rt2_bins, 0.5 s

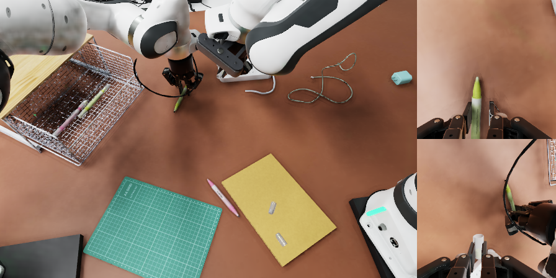R 423 -156 173, 24 19 -95, 66 68 31, 13. L 512 -40 14, 0 0 -100, -37 -93 0, 26. Camera -133 -55 716, 53 -5 -85, -13 -99 -3

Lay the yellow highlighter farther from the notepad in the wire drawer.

0 128 128 128 128 128 128 255 129 127 128 127 128 128 255
